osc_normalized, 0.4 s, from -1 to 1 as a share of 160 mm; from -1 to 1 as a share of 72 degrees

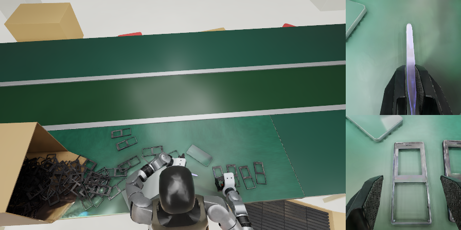R 172 -251 47, 79 5 -61, 3 -100 -4, 62. L 229 -63 31, -25 -72 -65, -95 32 2, 8. Camera -130 23 1117, 57 -3 -82, -8 -100 -1

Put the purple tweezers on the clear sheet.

[0.020, 0.002, 0.136, 0.046, -0.058, -0.006, -0.52, -0.184, 0.625, 0.036, -0.003, 0.008, 0.222, 1.00]
